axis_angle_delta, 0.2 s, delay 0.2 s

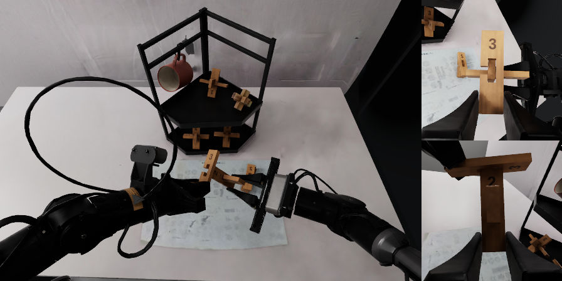R 234 -44 218, 39 90 -18, 91 -34 26, 24. L 203 33 276, 49 -70 -52, -41 -72 56, 24. Camera 10 2 715, 57 2 -82, 2 -100 -1

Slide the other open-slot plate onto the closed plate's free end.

right position: 0.0 0.0 0.0; rotation: -0.18 -0.44 0.88 0.4; gripper: 1.2
left position: 0.5 -0.5 0.0; rotation: 0.93 -0.31 -0.21 0.7; gripper: 1.2
